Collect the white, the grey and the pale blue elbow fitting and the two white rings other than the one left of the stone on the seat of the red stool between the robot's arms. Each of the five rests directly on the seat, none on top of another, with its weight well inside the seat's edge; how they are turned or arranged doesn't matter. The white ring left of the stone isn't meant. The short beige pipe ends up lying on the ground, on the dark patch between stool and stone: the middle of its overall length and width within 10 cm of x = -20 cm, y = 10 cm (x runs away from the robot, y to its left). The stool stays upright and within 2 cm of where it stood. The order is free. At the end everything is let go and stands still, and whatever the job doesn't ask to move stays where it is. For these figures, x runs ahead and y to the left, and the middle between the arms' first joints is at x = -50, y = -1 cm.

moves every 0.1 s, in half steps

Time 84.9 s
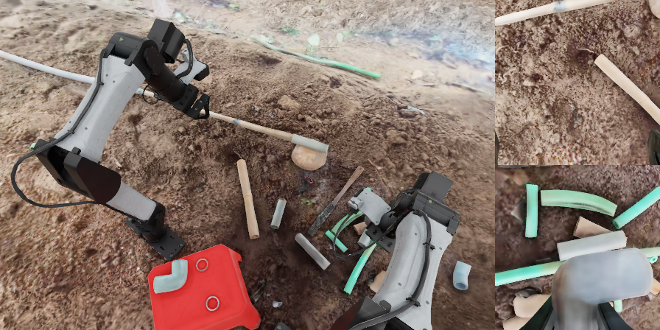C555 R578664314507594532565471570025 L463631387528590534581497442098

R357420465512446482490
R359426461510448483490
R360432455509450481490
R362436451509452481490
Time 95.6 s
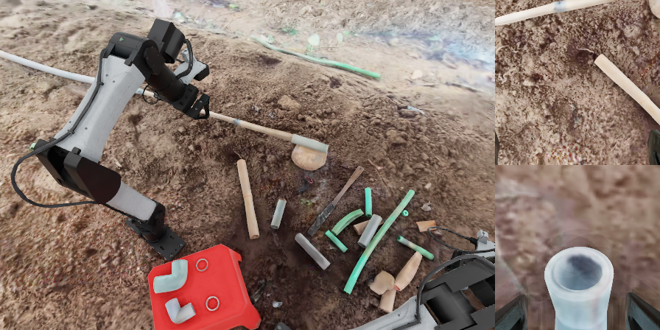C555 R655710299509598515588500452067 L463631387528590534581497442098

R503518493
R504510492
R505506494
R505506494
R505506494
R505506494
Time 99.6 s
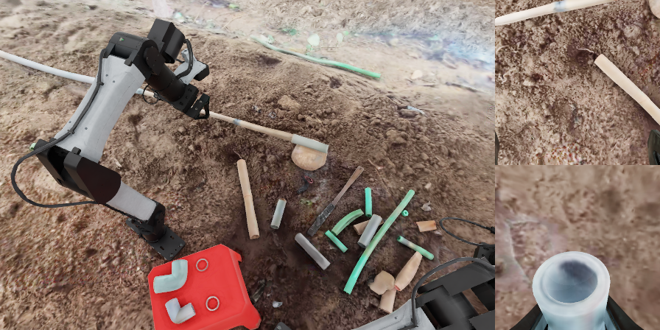C555 R659693300521596520587491451033 L463631387528590534581497442098

R501492494
R502492496
R501492494
R502492496
R502492496
R501492494
R502492496
R502492496
R502492496
R502492496
R502492496
R502492496
R487472495
R473450493502502496490
R437418491501494492490
R412378494504486485490
R388362501504466475490
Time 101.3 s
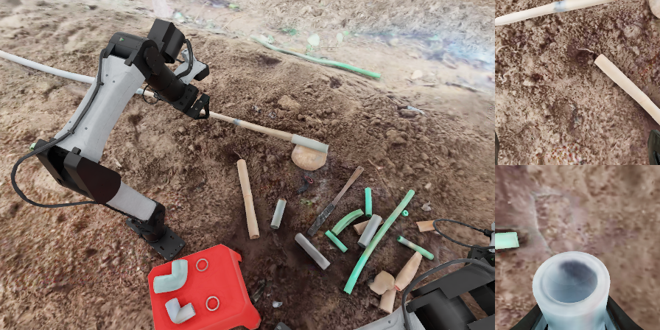C555 R648686297520596520588491453033 L463631387528590534581497442098

R368372511502448472490
R347400513497434475490
R342422512494428477490
R342428510494426477490
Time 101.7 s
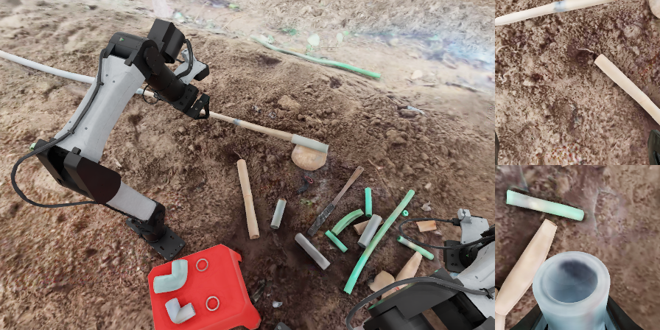C555 R624671298524594524596481481033 L463631387528590534581497442098

R339428509495424479490
R337430506495424479490
R337434506496424481490
R337442503494424482490
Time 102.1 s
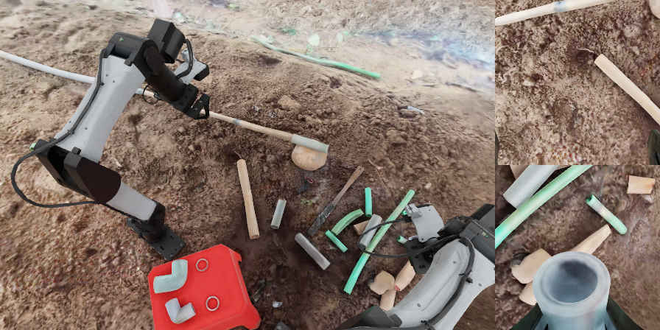C555 R597659299521593530594472519033 L463631387528590534581497442098

R338448500496424483490
R337454496493424487490
R338460490492426489490
R340464486493428490490
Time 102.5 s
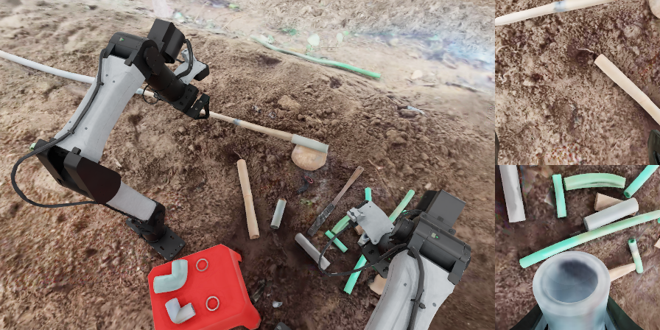C555 R569651298512594532577471557033 L463631387528590534581497442098

R345466483493430490490
R347468479493432493490
R350466479494434495490
R352464478495438496490
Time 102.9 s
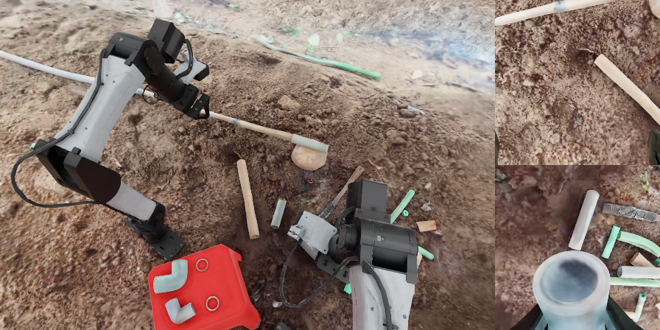C555 R540647294499596526543477587033 L463631387528590534581497442098

R350466477496444501490
R351472474493448505490
R351480474489450508490
R349486471484450509490
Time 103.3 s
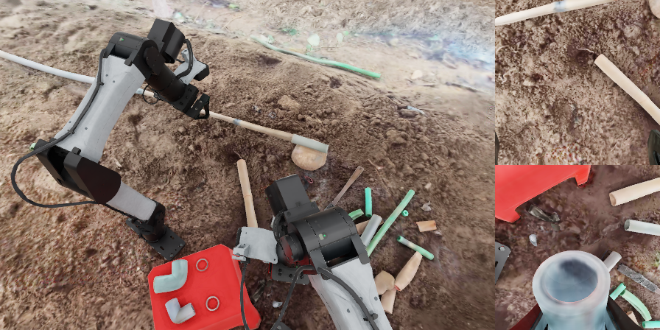C555 R514644290489598517507483598033 L463631387528590534581497442098

R346488467484448512490
R351502464482450513490
R359516461479452512490
R393542471480466507490
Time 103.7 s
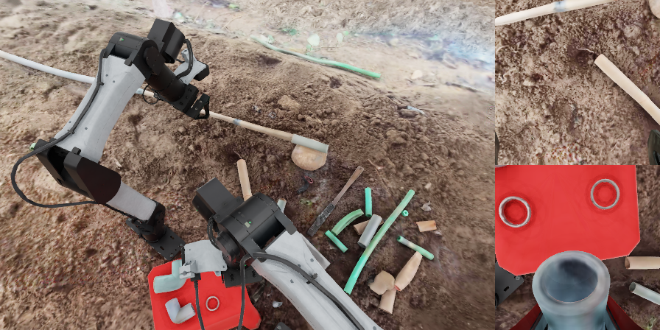C555 R493645286485599504480493598033 L463631387528590534581497442098

R426562479482480503490
R466560483488492501490
R488556479489496498490
R497542482493498500490
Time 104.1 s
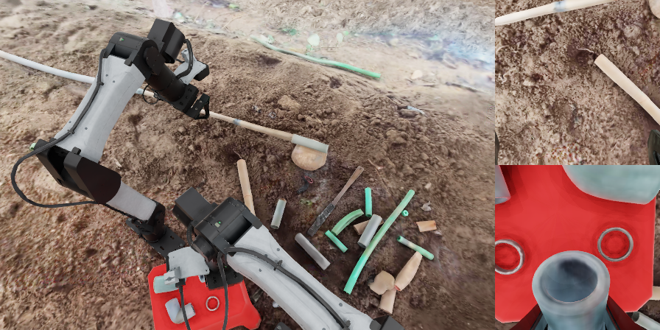C555 R484655285484599497472498596033 L463631387528590534581497442098

R498534484494498502490
R498522484
R500510486
R498504487
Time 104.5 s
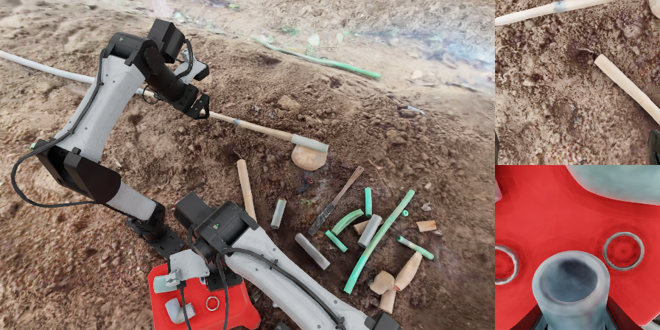C555 R484658285485599496472499596033 L463631387528590534581497442098

R498504487
R498504487
R500504486
R500504486
R500504486
R498504487
R498504487
R498502487
R500502486
R500502486
R498502487498498504514
R500502486498498504512
R500502486497498502510
R500502486
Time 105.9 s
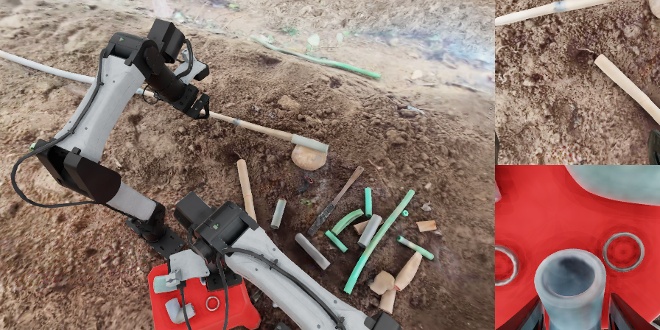C555 R484658285485599496472499596044 L463631387528590534581497442098

R500502486
R498502487
R506480481504498512500
R517458476511500522500
R531418468524500537500
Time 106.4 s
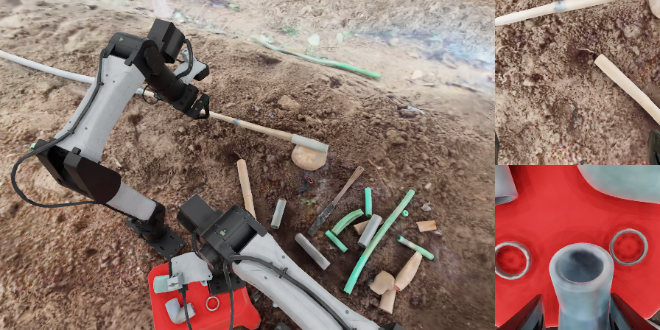C555 R485655283480598500472494596044 L463631387528590534581497442098

R539388462532498548500
R558384464529498543510
R570392467522496534510
R555416480514494520511
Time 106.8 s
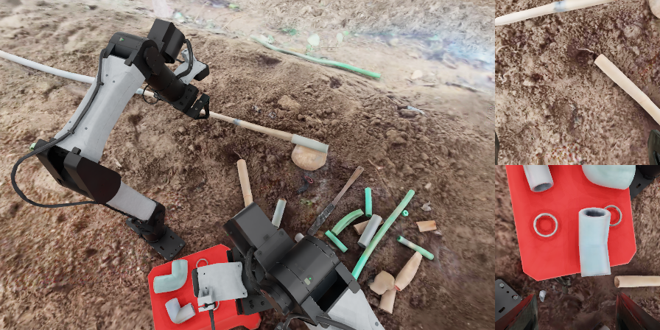C555 R496637277461591514478476595055 L463631387528590534581497442098

R538434488510490515507
R517464493506490508500
R504480495505490507500
R498488497503492505500
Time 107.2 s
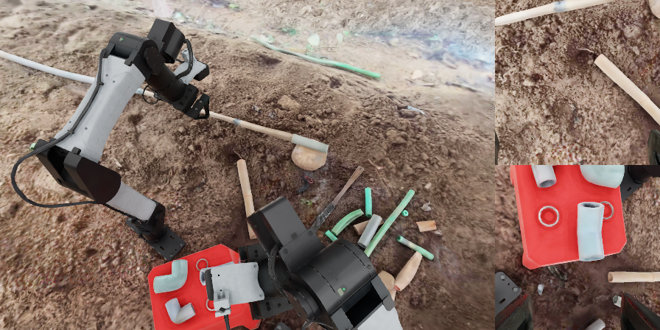C555 R499632276458589515477473594060 L463631387528590534581497442098

R499490496503494505500
R499490498503496505500
R500490497
R500490497
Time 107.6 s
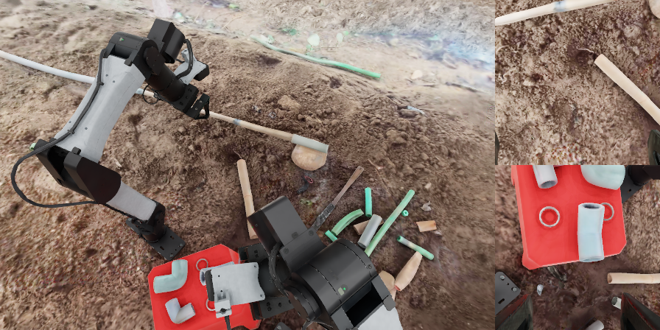C555 R499632276457589515476473593060 L463631387528590534581497442098

R500490497
R499490498
R500490497
R500490497
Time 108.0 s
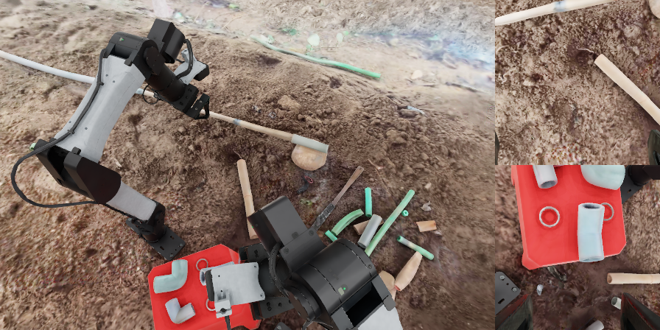C555 R499632276457589515476473593060 L463631387528590534581497442098

R499490496
R500490497
R500490497
R499490496
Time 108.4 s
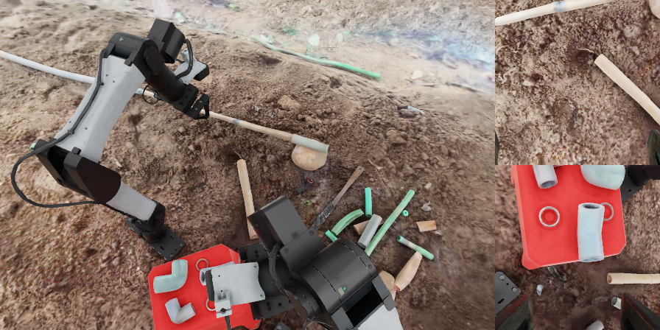C555 R499632276457589515476473593060 L463631387528590534581497442098

R499490496
R500490497
R500490497
R499490496
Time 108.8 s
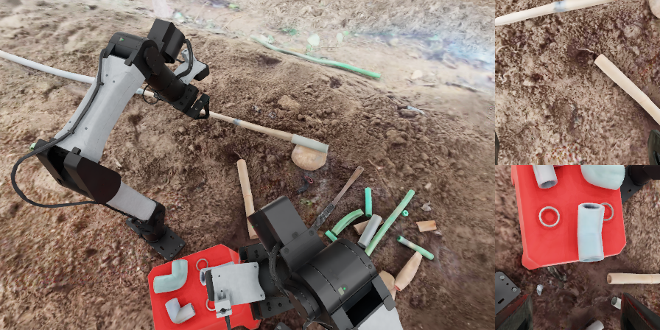C555 R499632276457589515476473593060 L463631387528590534581497442098

R499490496
R500490497
R500490497
R499490496
done
